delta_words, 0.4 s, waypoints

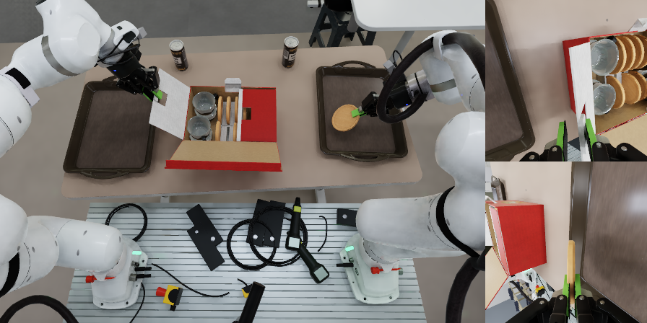R 360 853 562, -76 65 -4, 65 76 3, 8. L -271 739 558, 39 92 -8, 92 -39 -3, 25. Camera 959, -1 91 42, 100 1 0

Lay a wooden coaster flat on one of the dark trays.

R right 8 down 24 away 2 tipleft 1 close 7 L right 0 close 1
